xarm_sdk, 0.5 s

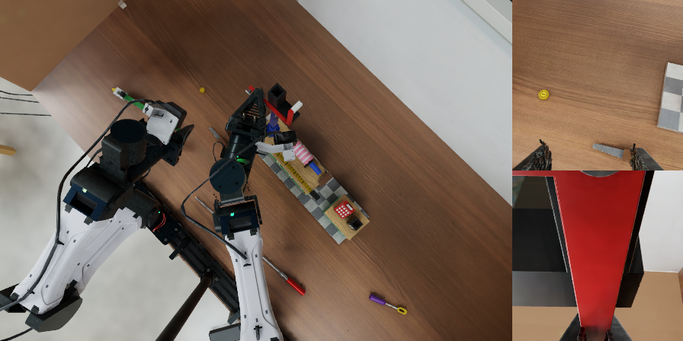R 378 203 335, 87 50 0, 2 -5 -100, 10. L 237 304 231, 77 17 -61, 22 -98 0, 39. Camera 236 56 911, 7 8 -99, 72 -69 -1
right.set_servo_cartesian([377.5, 203.1, 335.1, -90.2, -2.9, -60.0])
right.set_gripper_position(90)
left.set_servo_cartesian([236.7, 303.6, 231.0, -179.7, -52.2, 12.2])
left.set_gripper_position(357)

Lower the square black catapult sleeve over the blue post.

right.set_servo_cartesian([383.0, 200.1, 316.5, -90.0, 0.2, -62.8])
right.set_gripper_position(0)
left.set_servo_cartesian([236.3, 309.5, 228.2, -180.0, -51.6, 15.0])
left.set_gripper_position(368)
